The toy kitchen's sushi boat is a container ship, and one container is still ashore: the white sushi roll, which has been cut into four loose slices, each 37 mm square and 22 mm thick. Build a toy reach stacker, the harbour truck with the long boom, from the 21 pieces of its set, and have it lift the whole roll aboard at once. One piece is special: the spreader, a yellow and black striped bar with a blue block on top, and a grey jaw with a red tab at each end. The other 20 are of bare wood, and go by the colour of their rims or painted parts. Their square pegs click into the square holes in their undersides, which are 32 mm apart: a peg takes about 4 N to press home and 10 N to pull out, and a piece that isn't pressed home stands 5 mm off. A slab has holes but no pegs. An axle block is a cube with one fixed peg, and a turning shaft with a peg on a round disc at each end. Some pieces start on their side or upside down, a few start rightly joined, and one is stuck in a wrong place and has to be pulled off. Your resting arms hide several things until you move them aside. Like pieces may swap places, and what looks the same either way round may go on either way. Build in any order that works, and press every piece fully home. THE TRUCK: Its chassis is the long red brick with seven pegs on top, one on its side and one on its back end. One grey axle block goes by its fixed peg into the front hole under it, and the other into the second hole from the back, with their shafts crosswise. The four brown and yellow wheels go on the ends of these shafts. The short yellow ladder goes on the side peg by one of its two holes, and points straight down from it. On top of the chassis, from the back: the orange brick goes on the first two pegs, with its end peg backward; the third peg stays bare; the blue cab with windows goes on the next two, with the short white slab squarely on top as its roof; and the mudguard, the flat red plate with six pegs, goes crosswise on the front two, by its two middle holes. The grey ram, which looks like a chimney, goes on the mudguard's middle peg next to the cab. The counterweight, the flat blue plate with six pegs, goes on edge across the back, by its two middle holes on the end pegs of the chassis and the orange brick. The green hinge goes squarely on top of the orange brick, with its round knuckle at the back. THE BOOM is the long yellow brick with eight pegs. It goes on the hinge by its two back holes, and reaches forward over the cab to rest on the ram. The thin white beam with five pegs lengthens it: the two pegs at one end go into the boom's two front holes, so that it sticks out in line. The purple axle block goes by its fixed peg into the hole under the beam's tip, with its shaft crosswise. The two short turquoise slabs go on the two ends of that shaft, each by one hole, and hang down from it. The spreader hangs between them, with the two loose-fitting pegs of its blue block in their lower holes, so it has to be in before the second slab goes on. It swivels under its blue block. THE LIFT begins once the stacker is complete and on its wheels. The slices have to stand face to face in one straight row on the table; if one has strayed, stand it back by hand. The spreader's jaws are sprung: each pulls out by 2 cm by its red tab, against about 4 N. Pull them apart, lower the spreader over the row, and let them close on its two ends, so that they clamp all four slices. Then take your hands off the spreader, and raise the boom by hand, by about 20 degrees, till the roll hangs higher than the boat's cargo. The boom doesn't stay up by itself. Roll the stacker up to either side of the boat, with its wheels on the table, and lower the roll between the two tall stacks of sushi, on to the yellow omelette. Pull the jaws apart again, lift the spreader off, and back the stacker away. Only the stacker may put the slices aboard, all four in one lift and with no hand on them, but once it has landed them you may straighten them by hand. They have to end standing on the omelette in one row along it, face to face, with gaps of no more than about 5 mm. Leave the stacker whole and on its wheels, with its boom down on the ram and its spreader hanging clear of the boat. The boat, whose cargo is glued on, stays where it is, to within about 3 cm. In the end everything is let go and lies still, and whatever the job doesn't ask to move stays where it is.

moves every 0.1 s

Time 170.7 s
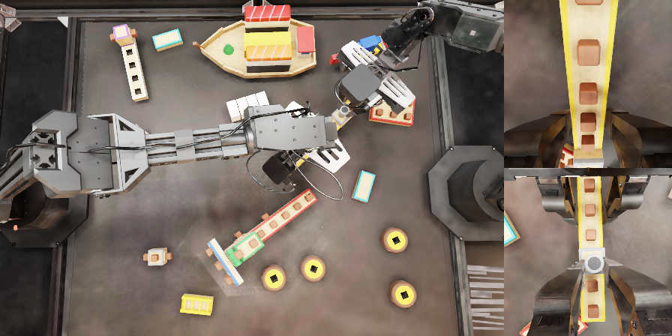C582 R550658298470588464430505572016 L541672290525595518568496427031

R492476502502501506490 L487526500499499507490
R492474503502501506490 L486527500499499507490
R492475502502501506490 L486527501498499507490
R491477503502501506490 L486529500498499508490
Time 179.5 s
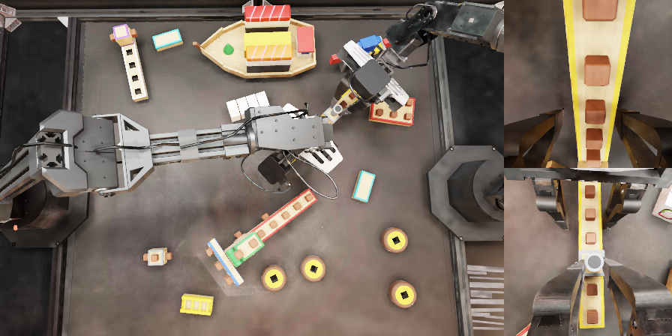C582 R547661299454579459428494569016 L537677290518597517569500428049

R504506495
R504506495
R505506494497500498490
R504506494497500498490
R505507493497499498490
R506508492497500498490
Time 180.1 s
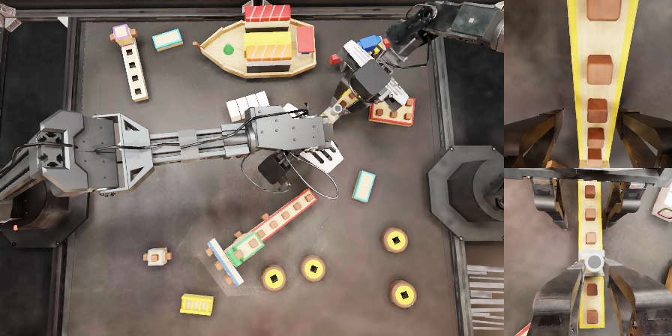C582 R547661300454579459428494570016 L537677290518597517569500428049

R506509491496499497490
R506509491496499497490
R506509491496499497490
R507509492496500497490
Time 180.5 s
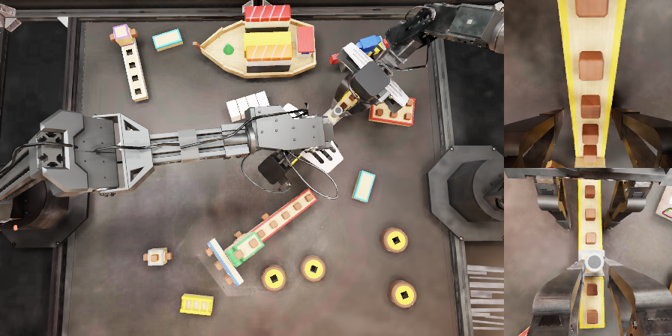C582 R547662299454579458428495569016 L537677290518597517569500428049

R506508492497500497490
R506508492497500497490
R505507493497500498490
R505507493497499498490
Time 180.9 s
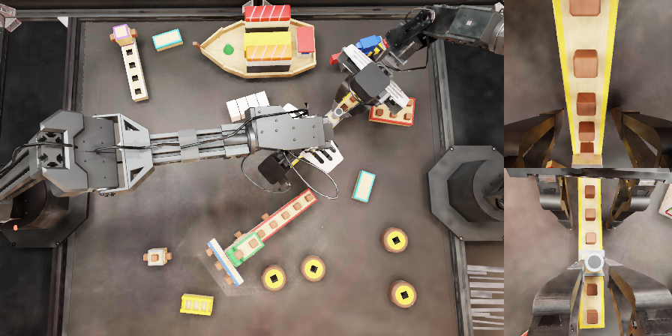C582 R548662298454578458428496570016 L537677290518597517569500428050

R504506494497500498490
R505507494497500498490
R505506494497500498490
R505507494497500498490
R505507493497499498490
R505507493497499498490
R504506494497500498490 L500500500500500500460
R504506494497500497490 L499500500500500500460
R504506494497500498490 L500500500500500500464
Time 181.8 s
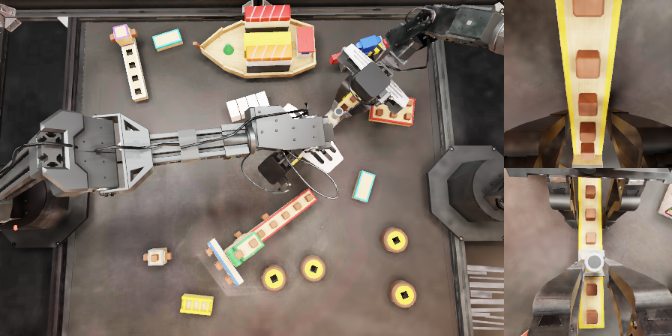C582 R548662298454578458428496570016 L537677290518597517569500428031

R505506493497499498490 L499501500500500500469
R505507494498499498490 L499500500500500500469
R504506494497500497490 L499501500500500500469
R504506494497500498490
R504506494497500498490
R505507494498499498490
R505507494497500497490
R505506493497500497490
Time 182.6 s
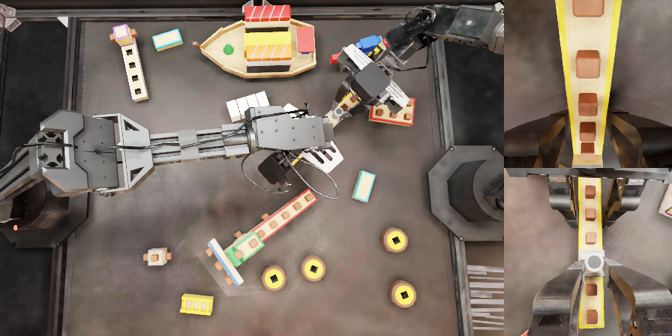C582 R548662298454578458428496570016 L538677290518597517569500428031

R505506493497499498490
R504506493497499498490
R504506494497500498490
R504506494497500498490 L498503500
R504506494497500498490 L496507500
R504506493497499498490 L495511500
R504506493497499498490 L494514499
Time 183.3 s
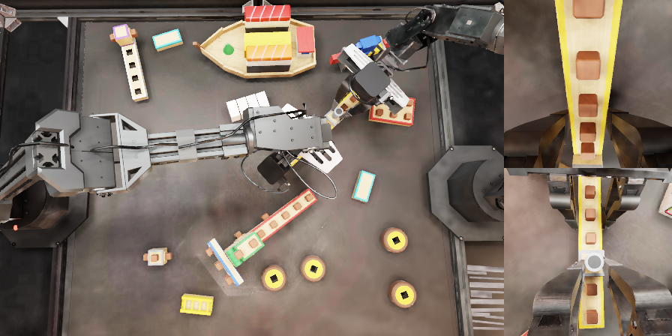C582 R548662299454578458429496570016 L538677290520596517569499428031

R504506493498499498490 L493517500
R505506493498499497490 L493519499
R504506493498499497490 L492520500
R505507493498499497490 L491522500500500503490
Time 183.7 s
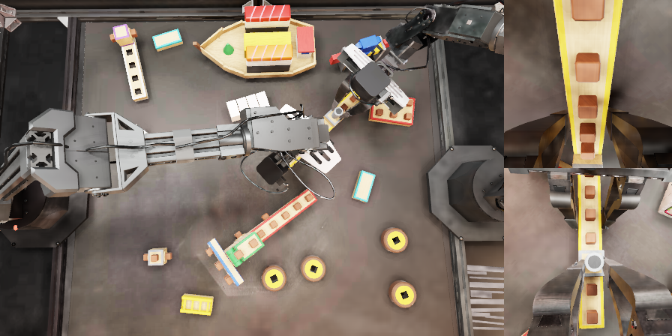C582 R548662299454578458429496570016 L538677290522596518569498427031

R505507493498499497490 L490525500500500504490
R505507493498499497490 L489527499499500504490
R505507493498499497490 L490527499499500505490
R505506494498499498490 L490527499499499505490
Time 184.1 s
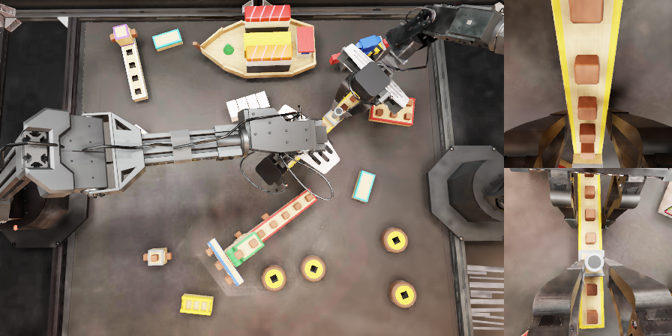C582 R548662299454578458429496570016 L538677290523595519568498427031

R504505494498499498490 L490525500499499505490
R504505494 L490525499498499505490
R504505494 L490526500498499505490
R504505494 L490526500498499505490
R504505494 L489526500498499505490
R504505494 L489526500498499505490
R503505495 L490525500498499505490
